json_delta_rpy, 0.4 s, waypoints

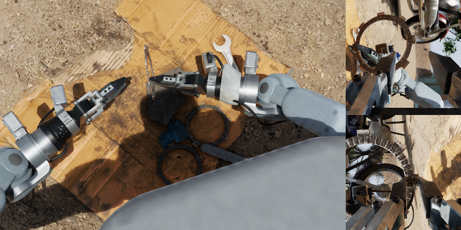R 411 -28 151, 44 89 -11, -6 -9 -99, 17. L 391 49 267, 38 -92 -9, -4 -12 99, 41. Camera 97 29 1208, 20 -7 -98, -31 -95 0

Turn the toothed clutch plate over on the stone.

{"right": {"position": {"x": 3.5, "y": 5.5, "z": 4.1}, "rotation": {"roll": 4.0, "pitch": -2.3, "yaw": 2.4}, "grip": 0.00}, "left": {"position": {"x": 6.5, "y": -12.9, "z": 3.9}, "rotation": {"roll": -5.0, "pitch": 1.9, "yaw": -0.1}, "grip": 0.36}}
